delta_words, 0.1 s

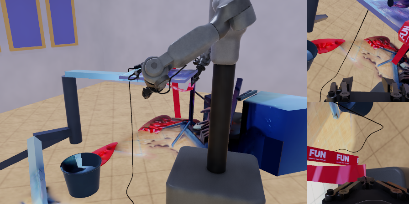R 307 459 1903, -45 72 -53, 24 67 70, 2. L -8 299 1076, -8 53 85, 85 -41 34, 57. Camera 277, 0 30 95, 100 1 0

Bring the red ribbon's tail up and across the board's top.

R right 11 up 19 away 51 tipaway 6 tipright 1 close 2 L left 3 up 16 near 10 cw 1 tipright 1 open 1
